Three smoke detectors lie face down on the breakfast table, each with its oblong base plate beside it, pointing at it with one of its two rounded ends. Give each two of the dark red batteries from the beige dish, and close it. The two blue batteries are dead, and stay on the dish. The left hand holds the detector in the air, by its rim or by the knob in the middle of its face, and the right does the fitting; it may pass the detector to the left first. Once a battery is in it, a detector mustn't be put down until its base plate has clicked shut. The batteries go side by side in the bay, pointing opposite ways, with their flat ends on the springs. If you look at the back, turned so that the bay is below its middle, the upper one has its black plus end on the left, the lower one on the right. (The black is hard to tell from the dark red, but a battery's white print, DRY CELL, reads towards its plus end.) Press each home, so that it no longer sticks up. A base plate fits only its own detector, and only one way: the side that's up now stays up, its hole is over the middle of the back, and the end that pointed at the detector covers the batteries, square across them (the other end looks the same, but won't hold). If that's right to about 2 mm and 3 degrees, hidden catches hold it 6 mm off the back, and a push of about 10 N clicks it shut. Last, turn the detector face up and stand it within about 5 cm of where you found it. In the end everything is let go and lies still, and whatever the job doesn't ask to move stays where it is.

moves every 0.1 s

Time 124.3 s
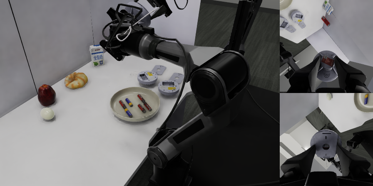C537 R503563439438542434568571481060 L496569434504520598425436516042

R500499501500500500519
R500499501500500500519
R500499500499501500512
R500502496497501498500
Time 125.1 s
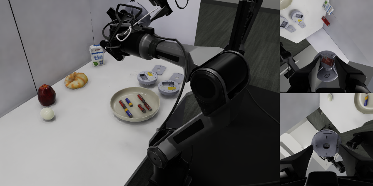C537 R504563440437542435567572482077 L496569434504520598425436516042

R514492513
R521486520
R525488523502498499500
R526491523504497499500
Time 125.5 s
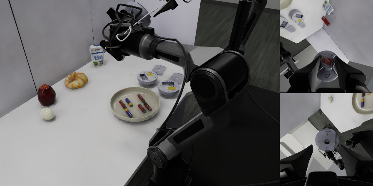C537 R509559447436542435567572481077 L496569434504520598425436516042

R527513520514491500500 L498508506496501507490
R529532517524487501500 L496515512493503513490
R527557509533480501507 L492527523488506523490
R523575504538476501507 L490534531485509531490
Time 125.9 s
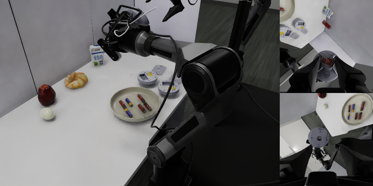C537 R518569452444556439566575509082 L495575438504530595436428525042

R520581502539473502507 L487543539483511539490
R521581500539470503500 L486549543482513543490
R521577506538469505505 L484554547482515545490
R521575512538468506500 L484558548482517546490
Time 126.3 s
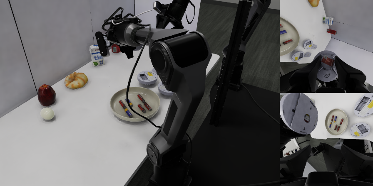C537 R526596452462579452552562559089 L490594452501552586477417551042

R524573519536467506505 L482560547484518546490
R527571523536466505500 L481561546485519546490
R529567525534465504505 L479556544487520547490
R530563526533463503500 L479551542489521547490
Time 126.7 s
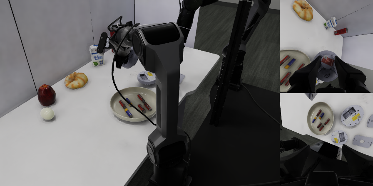C537 R536620459473592472520534592095 L485617466491567574529430566042

R527559524530464502505 L479541540492523547490
R523557522528464501500 L480533540494524547490
R513552516521470501500 L483527539497525546490
R505550512516475500500 L487523539499525544490
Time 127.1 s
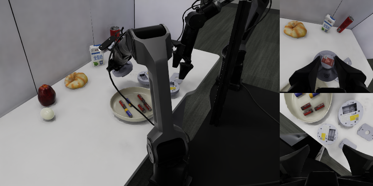C537 R544638466479597490484507598099 L478632477479567571572462558042

R498541506510484500500 L492523535500523539490
R495533502506490500500 L496523531502520533490
R495520500503495500500 L499520522503514523490
R498511500502497500500 L501517516503510514490
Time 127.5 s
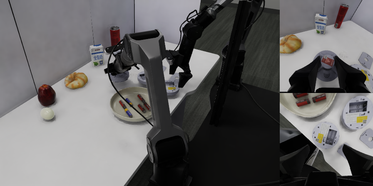C537 R542647466479598493474501597099 L476644484474563574590488542042

R500506500 L502505511504506508490
R502505501 L502497508504503505490
R502505501 L501491507504502503490
R502505501 L501491506504501502490
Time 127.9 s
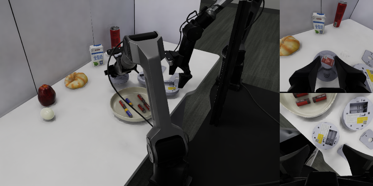C537 R542648466479598494473501596099 L476646485474561575592491539042

R502504501 L502492505503501502490
R501502500 L502492505503501502490
L502493504502501502490
L501494503
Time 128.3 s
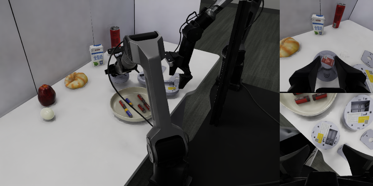C537 R543649466480598494472500596099 L477646485474560576592492538042

L500496502
L499496502
L499496501
L500498501
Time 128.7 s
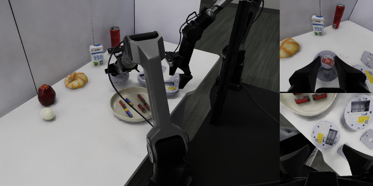C537 R543649466480598494472500596099 L477645486474559576592492538042

L500499500
hold
R500510500 L499507501501501500490
R500519499 L497516502
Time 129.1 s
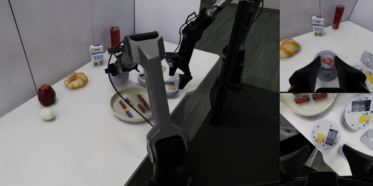C537 R543650466480598494472500596099 L477645486474558577592492537042

R499523499 L497522502
R497522499 L497528499
R492515498 L497525498
R488509497 L497520498
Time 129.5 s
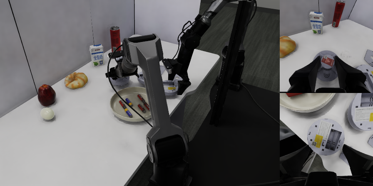C537 R542657466481598494472500596099 L477651487475558578593492537042

R485503496 L497515497
R482499495 L497512497
R481496495 L498509497
R483496496 L498509496
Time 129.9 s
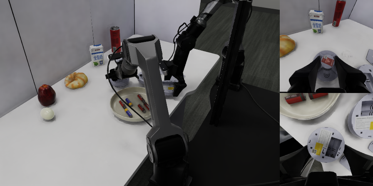C537 R536658464479598494472500596099 L477652487474557578593492537042

R490497497 L498508496
R497498499 L498507496
L498507496498500500521
L499505497498500500521
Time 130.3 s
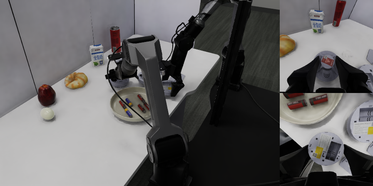C537 R535657464479598494472500596099 L476652487474557578593492537053

L499505497498500500516
L500507497
L500506497
L500506497
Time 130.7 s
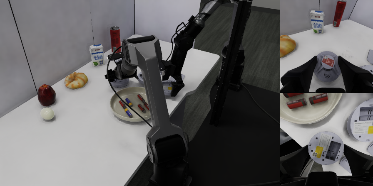C537 R535657464480598494472500596099 L476652487474557578593492537061

L501506497
L502499495
L502491492
L502491493
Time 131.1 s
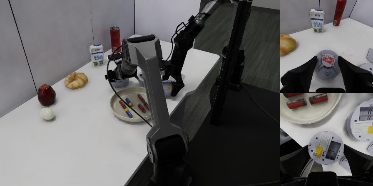C537 R535657464480598494472500596099 L476652486474558577593492537061

L501492496
L501496498
L501499498
L501499499
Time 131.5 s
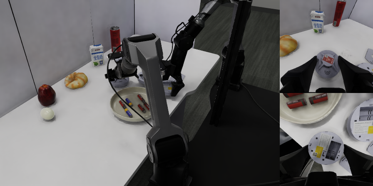C537 R535657464480598494472500596099 L476651485474558577593492537061

L501498499
L500498499
hold
hold
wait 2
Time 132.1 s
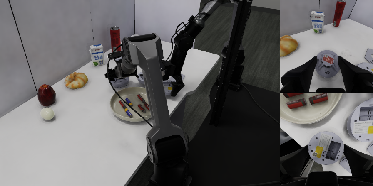C537 R535657464480598494472500596099 L476650485474558577593492537061

R499500500500500499479 L501488495500499499500
R500500500500500499479 L502476491500498498500
R500500500500500500482 L502460480501493491500
R500500500500500500482 L502450471501488485500
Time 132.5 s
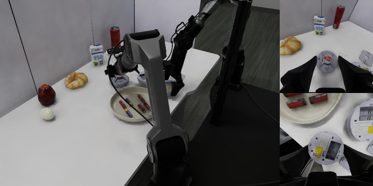C537 R535657464481598494472500596097 L477641481474559576591489540061

R499496500500500500482 L504449460502480473500
R499491500 L506452454503475464500
R497479498499500501490 L511460453504473458500
R494468497 L515466454505474456500
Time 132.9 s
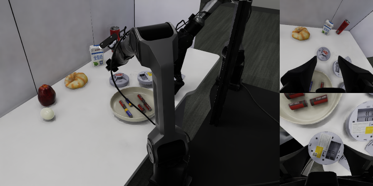C537 R535654464481598494472500596097 L480624467477565573567456560061

R488451491495501505490 L519467456506476455500
R484440486492501507490 L522466457508477454500
R479431477487500510490 L523460456510479453500
R474426470484499513490 L524455454512480453500
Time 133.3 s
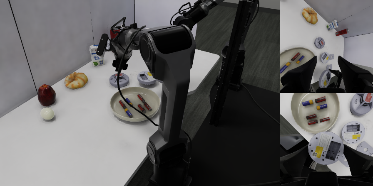C537 R529636459474595486473507596097 L487610452490565575519427566061

R472424466481497515490 L522449451515482455500
R471422465480496517490 L520445449517482456500
R473420467479495519490 L519442448520483457500
R475418469479494520490 L519441449522483457500
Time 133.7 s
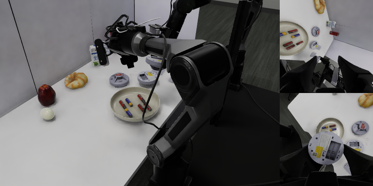C537 R519612447459584464466522591097 L492590434499549587467418546061

R477416471479493521490 L521444453524485459500
R478414471479493521490 L524446457525487461500
R480415473480493521490 L525452467524492467500
R482416474481493521490 L526458475522496471500
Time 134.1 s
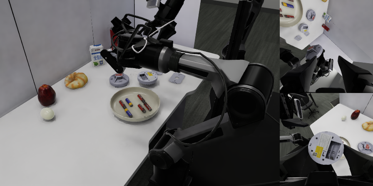C537 R511586438447563444453533582097 L499572420497523597431429515061

R485426478483493519490 L520470488517500479500
R488436481485494517490 L515479497512503484500
R491452487488495512490 L508488501507503491500
R493462490491497510490 L503495502503502495500
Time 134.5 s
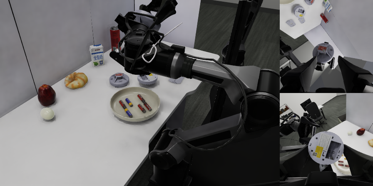C537 R507567431442544432442537573097 L504565418500510600422438506061

R495476495494498506490 L501498502502501497500
R497486498496499504490
R498492500498500502490
R498494500
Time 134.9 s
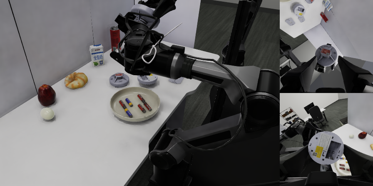C537 R507564430442541430440537571097 L504565418501509600421439506061

R498494501
R499494501
R499495501
R499496500
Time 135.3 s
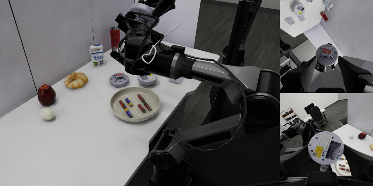C537 R506563430441540430440537571097 L504565418501508600421439506061

R500497500
hold
hold
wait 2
L499502509
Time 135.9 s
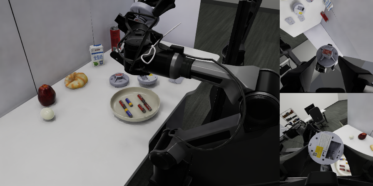C537 R506563430441539429440537571097 L504565418502508600420440507061

L499504518501500499500
L497503523
L496502523
L496501518
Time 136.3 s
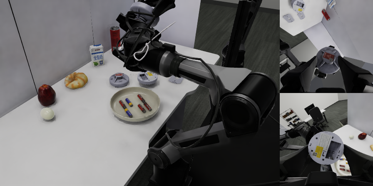C537 R506563430441539429440537571097 L505567425503508600419442507061

L496499513
L497497507
L499495504
L499495501
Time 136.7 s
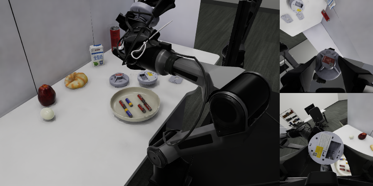C537 R506563430441539429440537571097 L504567428502508600418442506061

L498495499
L498495499
L499495499
L500495499
L499495499
L499495499501499502460
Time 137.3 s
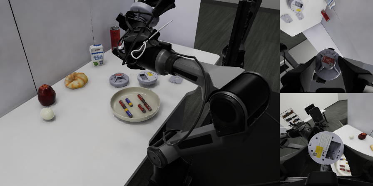C537 R506563430441539429440537571097 L504567428502508600419442506054

L500495499501500502460
L500497499500500501474
L500498499500500501478
L501498500500500501478
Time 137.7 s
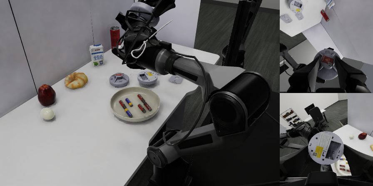C537 R506563430441539429440537571097 L504567428501508600419442506043

L501499500500500501478
hold
hold
R500500500500500500514
hold
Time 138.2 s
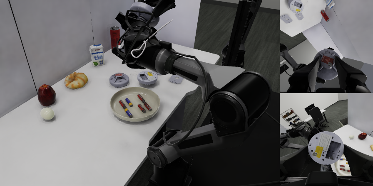C537 R506563430441539429440537571098 L504567428501508600419441506043

hold
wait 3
R502499503
R505497506
R511494513
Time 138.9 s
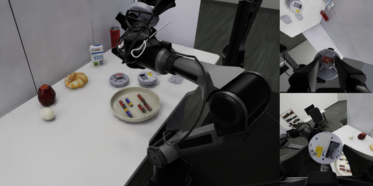C537 R506561432440539430441537571099 L503567428501508600420441505043

R518492517
R522498521504497500500 L503499493499501501490
R523504523507494500500 L506499486498501503490
R516530516518486500488 L510500478496502505490
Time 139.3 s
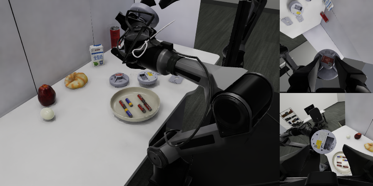C537 R512559440441540430438533571097 L503567426500510599421439506043

R510552508526479500488 L514502474494502506490
R504575499533471500481 L514505477493502505490
R498590496536467500487 L512506481494501504490
R498597494536462500481 L508504488496500502490
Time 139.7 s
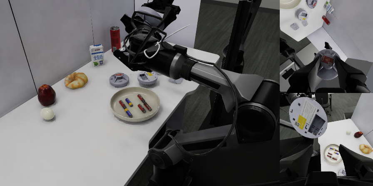C537 R512580440459562433419508558073 L507568419500516599425435511043

R499597493534459500487 L505502494
R498595497532457500481 L503501497
R494592501530456501487 L502500498
R495587503528455501481 L502500498
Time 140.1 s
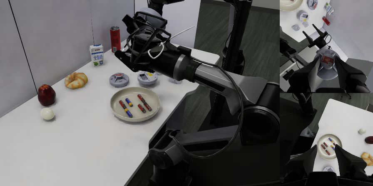C537 R509610440485583446402492516048 L508568418500517599426434512043

R498585504527454500486 L502500498
R502582503524456499481 L502500499
R504581503522459498487
R506572503516468497494
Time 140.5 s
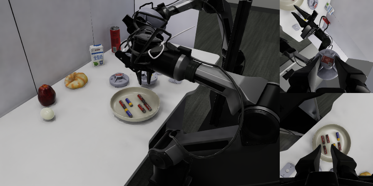C537 R509636440506594466406494468026 L508568418500517598425435512043

R505563503512477497500
R504548503507486499500
R504539503504492499500
R506525502503495498500
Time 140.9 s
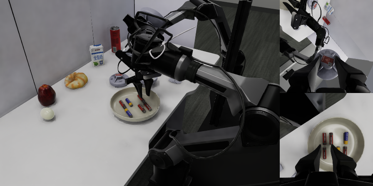C537 R508651441510596473411496454026 L508568418500517599426434511043

R506515501502496498500
R507509501502497497500
R507508500502497497500
R507508500502498497500
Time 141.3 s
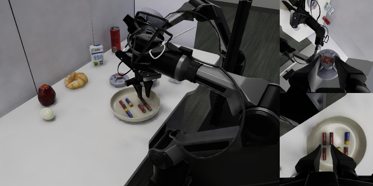C537 R508652441510596474412497453026 L508568418500517599426434511043

R507507501502498497500
R506506501501498498500
R505504501
R504502500
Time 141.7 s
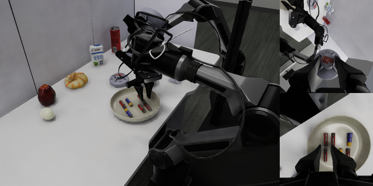C537 R509653441512596475412498452026 L508568418500517599426434512043

R502501500
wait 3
R500507500
R499514500
R499516500
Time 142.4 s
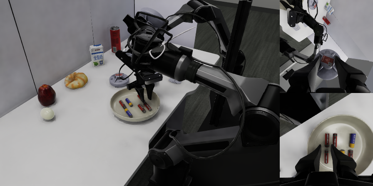C537 R510656442514596476413500451026 L508568418500517599426434512043

R497515500
R496509499
R496506499
R496503499
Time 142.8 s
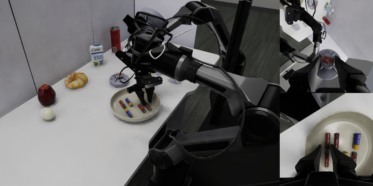C537 R510660442514596476413500451026 L508568418500517599426434512043

R496501499
R496500499
R496500499
R496500499
R496500499
R497499498
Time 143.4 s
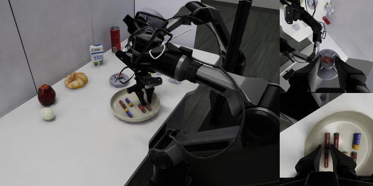C537 R510660442513596476413500451026 L508568418500517599426434512043

R498499499
hold
hold
hold
hold
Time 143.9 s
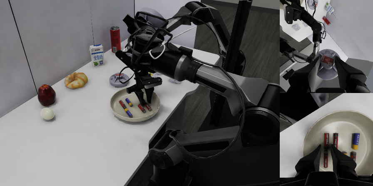C537 R510660441513596475413499451026 L508568418500517599426434512043

R500499500500501500474
R500500500500501500474
R500500500500501500488
R500500500500500500488
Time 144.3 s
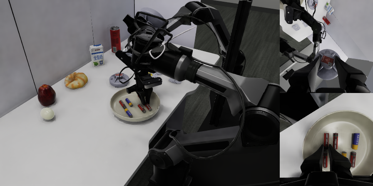C537 R510660441513596475413499451013 L508568418500517599426434512043

R500500500500500500488
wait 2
R500495500
R500491500
R500480499500501500490
R499468499499502500490
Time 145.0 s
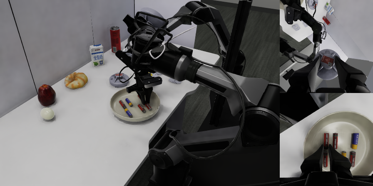C537 R510658441513596475412499452013 L508568418500517599426434512043

R500450498496510499490
R501437497493516498490
R504428496487528496490
R506424496483536494490
